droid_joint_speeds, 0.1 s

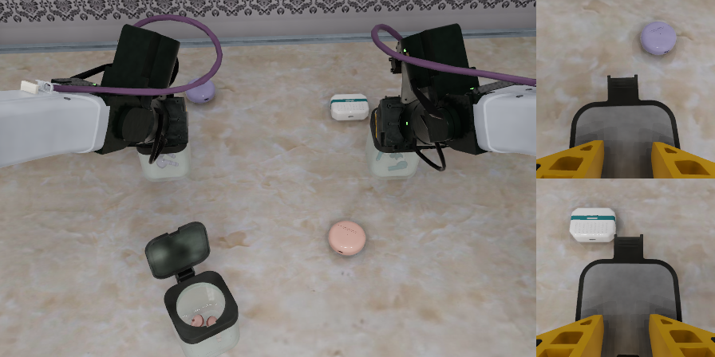R joints 15 100 61 -9 9 11, 443 -209 102, 67 2 -74, 2 -100 -1, 29. L joints -22 110 73 -10 -16 -18, 470 134 101, 70 -3 -72, -2 -100 1, 29. Camera -120 5 703, 62 -3 -78, -5 -100 0

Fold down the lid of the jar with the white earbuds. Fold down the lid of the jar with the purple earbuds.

[0.46, -0.55, -0.27, -0.44, 0.28, 0.30, 0.70, 0.02, -0.35, 0.24, -0.44, 0.06, 0.09, 0.70]
